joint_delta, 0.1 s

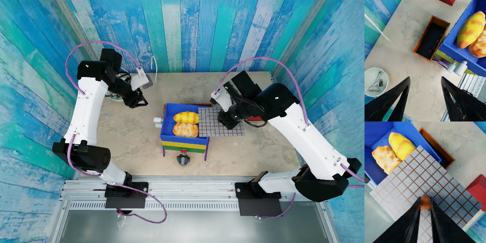R joints 40 79 98 -83 -2 -3, 219 -112 300, 31 30 -90, 70 -72 -1, 16. L joints -6 94 110 -87 24 52, 322 206 294, 25 -44 -86, -88 -48 -1, 59. Camera -108 22 852, 49 3 -87, 1 -100 -2

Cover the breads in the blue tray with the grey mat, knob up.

R551538549530552590484 L500500500500500500499
